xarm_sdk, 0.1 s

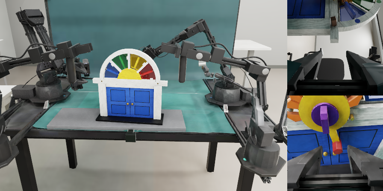R -197 18 118, -92 13 -37, 14 99 0, 39. L -167 220 169, -63 -77 1, 0 1 100, 39. Camera -1175 -92 477, 93 4 -36, 5 -100 0
right.set_servo_cartesian([-196.6, 17.5, 118.3, 179.8, -68.2, 172.1])
right.set_gripper_position(511)
left.set_servo_cartesian([-167.0, 219.7, 168.8, 89.4, -0.4, -39.4])
left.set_gripper_position(508)

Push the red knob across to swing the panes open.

right.set_servo_cartesian([-197.8, 7.5, 118.4, 179.6, -68.2, 175.3])
right.set_gripper_position(523)
left.set_servo_cartesian([-167.0, 219.7, 169.0, 89.3, -0.3, -39.4])
left.set_gripper_position(519)
